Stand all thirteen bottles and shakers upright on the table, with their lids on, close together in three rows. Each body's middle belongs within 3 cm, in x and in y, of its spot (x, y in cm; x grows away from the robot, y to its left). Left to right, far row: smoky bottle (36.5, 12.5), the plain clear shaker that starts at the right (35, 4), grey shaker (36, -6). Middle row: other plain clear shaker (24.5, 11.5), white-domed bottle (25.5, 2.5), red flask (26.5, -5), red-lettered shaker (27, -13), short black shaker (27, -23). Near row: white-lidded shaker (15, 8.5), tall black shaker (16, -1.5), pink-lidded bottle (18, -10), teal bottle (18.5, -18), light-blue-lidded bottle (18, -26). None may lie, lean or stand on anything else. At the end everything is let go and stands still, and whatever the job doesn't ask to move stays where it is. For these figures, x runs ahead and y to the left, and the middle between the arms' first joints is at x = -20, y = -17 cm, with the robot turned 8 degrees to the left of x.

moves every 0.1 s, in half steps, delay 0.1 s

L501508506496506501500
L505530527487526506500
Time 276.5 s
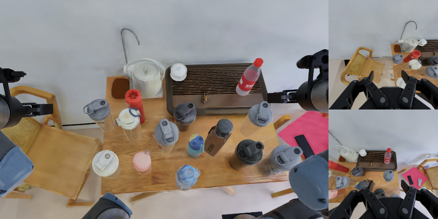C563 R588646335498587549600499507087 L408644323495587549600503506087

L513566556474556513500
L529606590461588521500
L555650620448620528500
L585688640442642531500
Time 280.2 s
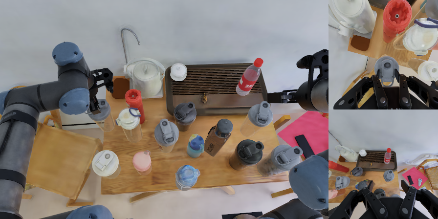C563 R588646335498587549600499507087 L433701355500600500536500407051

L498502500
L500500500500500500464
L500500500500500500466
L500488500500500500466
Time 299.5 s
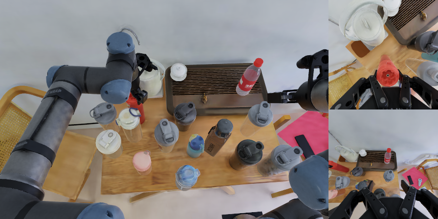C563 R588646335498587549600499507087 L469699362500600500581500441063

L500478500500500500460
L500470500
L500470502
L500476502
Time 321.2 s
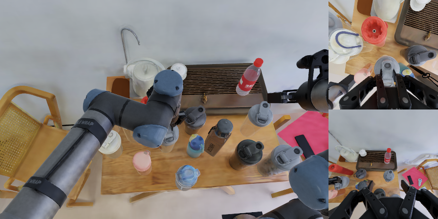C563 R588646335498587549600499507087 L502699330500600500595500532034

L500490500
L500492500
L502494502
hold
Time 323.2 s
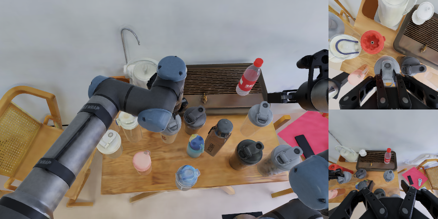C563 R588646335498587549600499507087 L505698339500600500588500547034

L508500547500478500490
L508502547500478500490
L508502547500478500490
L507510541498480500490
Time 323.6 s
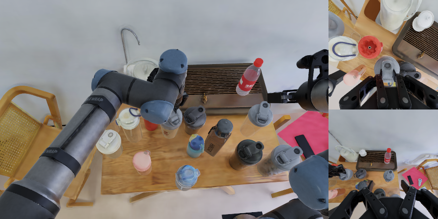C563 R588646335498587549600499507087 L506697346500600500583500556034

L506518535498484500490
L503522525498488500490
L500522516500492500490
L501518510
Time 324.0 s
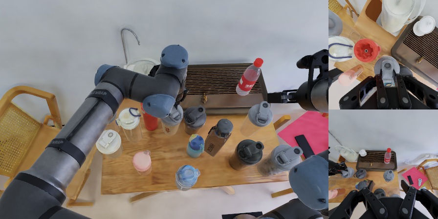C563 R588646335498587549600499507087 L507699350500600500579500561034

L499514506
L498512502500498502515
L498508500500500502515
L498506500500500502515
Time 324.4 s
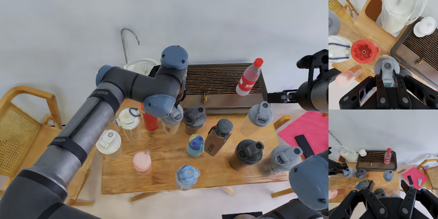C563 R588646335498587549600499507087 L507701351500600500578500563034

L498504500500500500515
L498492500500500500511
L498478500
L498466500
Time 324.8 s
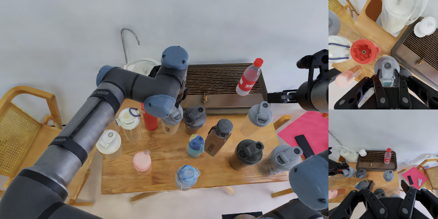C563 R588646335498587549600499507087 L507701351500600500578500563049

L498454500
L498450500
L498448500
L498458500
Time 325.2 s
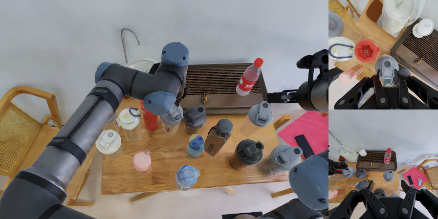C563 R588646335498587549600499507087 L507697351500600500578500563049

L500458500500500500538
L500456502500500500538
L500464502500500500538
L500474500500500500538
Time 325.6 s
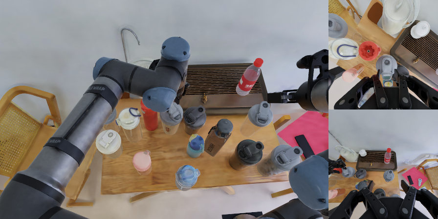C563 R588646335498587549600499507087 L507692351500600500578500563057

L498482500500500500523
L498490500500500500507
L498492500
L498494500
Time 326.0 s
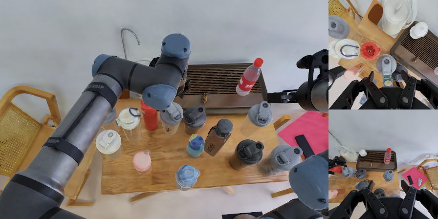C563 R588646335498587549600499507087 L507690351500600500578500563087

L500496500
hold
hold
hold
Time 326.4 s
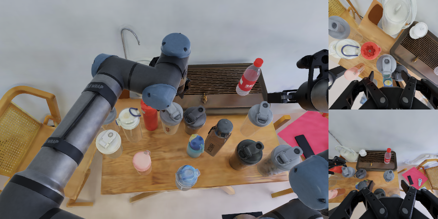C563 R588646335498587549600499507087 L507689351500600500578500563087

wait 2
L472498500500490500500
L406492494500464500500
L323490480500430500500
L259490457500400500500
L295494460500414500500
L297498444500410500500
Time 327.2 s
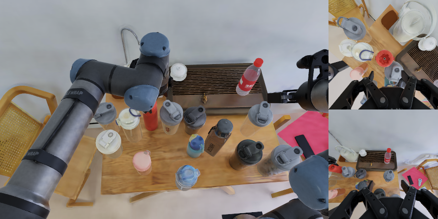C563 R588646335498587549600499507087 L489688349500600500561500579087

L339502447500426500500
L386504457500446500500
L427504471500464500500
L462504483500480500500
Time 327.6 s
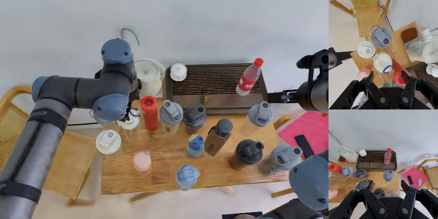C563 R588646335498587549600499507087 L469687344500600500533500594087

L481504492500490500500
L492502497
L496502498
hold
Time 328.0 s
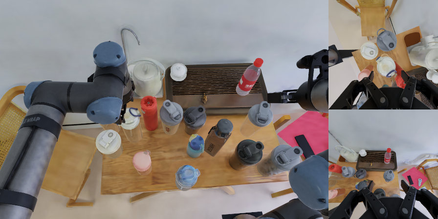C563 R588646335498587549600499507087 L466688342500600500527500596087

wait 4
L504510501
L504520502
L504530501
L504536501
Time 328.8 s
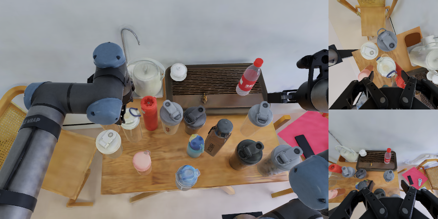C563 R588646335498587549600499507087 L465689342500600500527500596087

L504540501
L502542500
L502542500
L500540500
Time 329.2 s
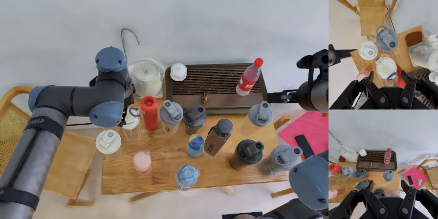C563 R588646335498587549600499507087 L466693342500600500527500596087

L500538500
L500534500
L500532500
L500526500
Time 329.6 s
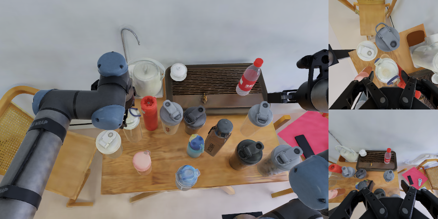C563 R588646335498587549600499507087 L466697342500600500527500596087

L500524500
L500522500
L500520500
L500516500
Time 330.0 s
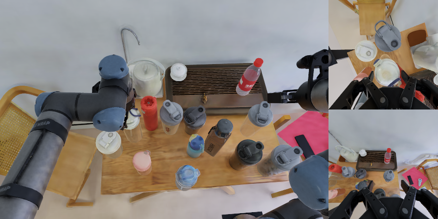C563 R588646335498587549600499507087 L466700342500600500527500596087

L500514500
L500510500
L500506500
L500504500500500500460
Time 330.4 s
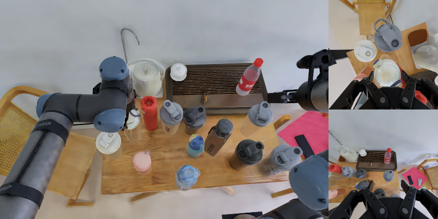C563 R588646335498587549600499507087 L466702342500600500527500596087

L500504500500500500460
L500502500500500500460
hold
L500484498498500500460
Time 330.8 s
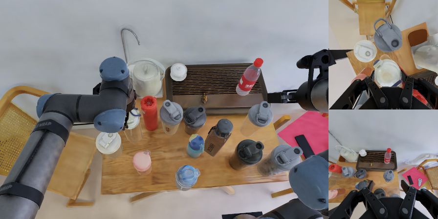C563 R588646335498587549600499507087 L466702342500600500527500596079

L500472498498500500460
L500464498500500500460
L500468500
L500476500
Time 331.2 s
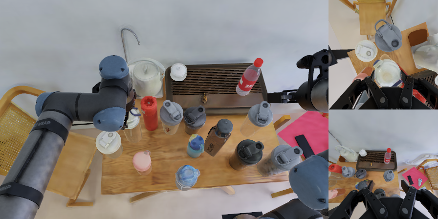C563 R588646335498587549600499507087 L466700342500600500527500596079

L500484500
L500490500
L500492500
L500494500
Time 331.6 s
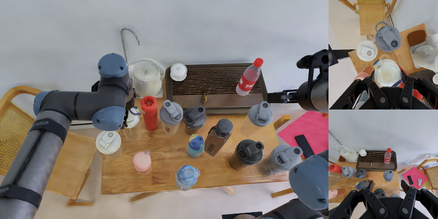C563 R588646335498587549600499507087 L466698342500600500527500596079

hold
hold
hold
hold
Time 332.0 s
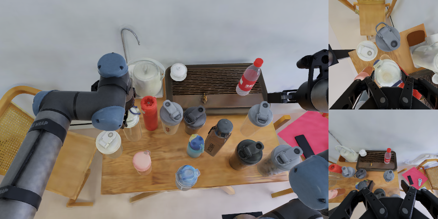C563 R588646335498587549600499507087 L466698342500600500527500596079

hold
L500500500498484500490
L500498500498468500490
L498496500498454500490
L498494500500444500490
L496494501500440500490
